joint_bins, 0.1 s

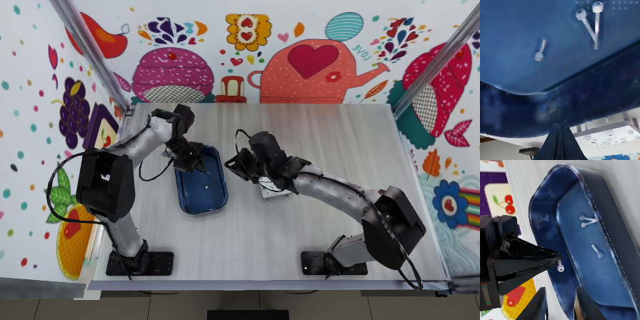R joints 43 86 53 -8 -17 73, 273 22 156, 33 71 -63, -22 -59 -78, 20. L joints -19 107 79 -65 28 -81, 283 117 98, -21 -43 -88, 89 -45 1, 2. Camera -90 0 901, 46 -1 -89, 0 -100 1

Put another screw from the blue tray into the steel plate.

129 130 127 131 129 129 49 128 128 128 128 128 126 0
